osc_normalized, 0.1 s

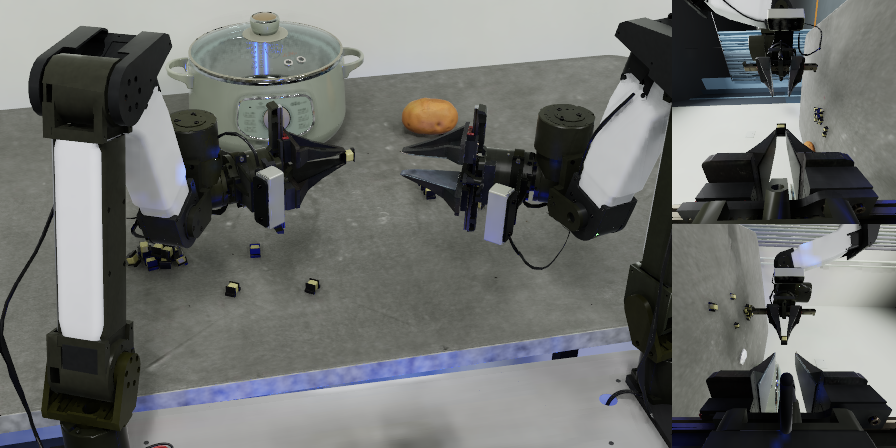R 275 -83 161, 39 92 1, -1 -1 100, 27. L 306 3 161, 22 -98 0, 2 1 -100, 13. Camera -756 208 748, 83 -16 -53, -19 -98 0

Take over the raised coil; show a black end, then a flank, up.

[0.000, 0.000, 0.000, 0.000, 0.000, 0.000, 0.38, 0.000, 0.000, 0.000, 0.000, 0.000, 0.000, 1.00]
